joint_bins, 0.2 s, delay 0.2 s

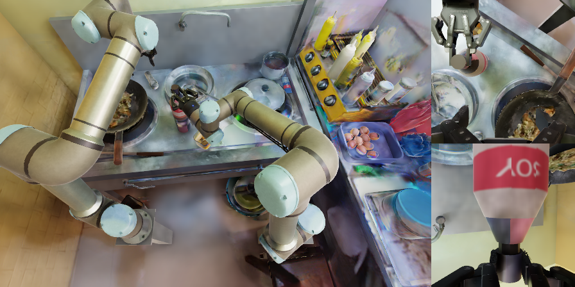R joints 124 -72 95 -23 88 -179, 551 173 251, 81 59 0, -59 81 0, 31. L joints 68 -81 63 -73 -90 -57, 553 290 374, 0 0 -100, -59 80 0, 88. Camera -129 -2 1016, 46 -1 -89, -1 -100 0

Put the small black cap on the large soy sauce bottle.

128 128 128 128 128 128 0 128 128 128 128 128 128 255
